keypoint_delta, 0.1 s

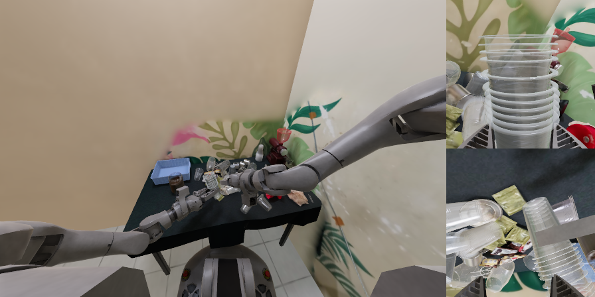R 25 490 491, -40 65 64, -90 -17 -39, 63. L -52 571 510, 71 10 69, 65 -47 -60, 56. Base. Camera 698, 0 50 86, 100 0 0

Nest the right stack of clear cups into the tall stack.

R509502500537523480520517509 L500500500497502503502498497 B500500500
